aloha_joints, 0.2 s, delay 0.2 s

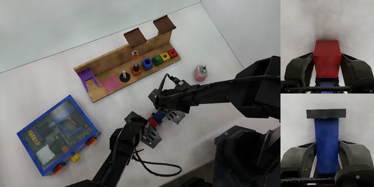R joints 28 20 40 -18 33 121, 275 -176 29, 4 -17 -98, -98 -22 0, 37. L joints -52 30 22 -14 26 -144, 248 -65 28, 5 -23 -97, 97 24 0, 46. Camera 153 15 763, 31 -17 -94, -51 -86 -1
[-0.916, 0.519, 0.386, -0.252, 0.450, -2.519, 0.68, 0.482, 0.345, 0.706, -0.315, 0.573, 2.113, 0.55]

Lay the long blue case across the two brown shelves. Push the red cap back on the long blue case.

[-0.926, 0.533, 0.355, -0.244, 0.465, -2.537, 0.00, 0.489, 0.345, 0.706, -0.313, 0.572, 2.113, 0.00]
